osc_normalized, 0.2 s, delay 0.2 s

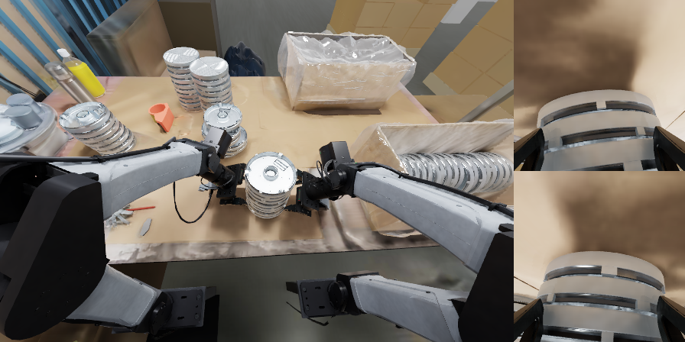R 270 -130 53, 21 54 -82, -97 20 -12, 83. L 294 12 49, -1 -54 -84, 98 -18 10, 83. Camera 52 2 548, 54 -5 -84, -6 -100 3

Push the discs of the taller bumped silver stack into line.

[-0.001, -0.001, 0.003, 0.006, 0.009, 0.001, -0.65, -0.002, 0.003, -0.001, 0.002, 0.005, 0.005, -0.65]
